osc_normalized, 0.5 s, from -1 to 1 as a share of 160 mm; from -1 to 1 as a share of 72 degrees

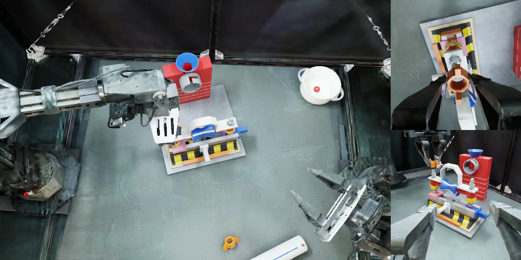R -21 -210 220, 60 80 4, 80 -61 4, 59. L 109 96 188, 1 -1 -100, 99 13 0, 25. Camera -180 24 943, 36 2 -93, 5 -100 0

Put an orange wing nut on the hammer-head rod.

[0.000, 0.000, 0.000, 0.000, 0.000, 0.000, -1.00, -0.004, -0.005, -0.086, -0.009, 0.003, 0.008, 1.00]
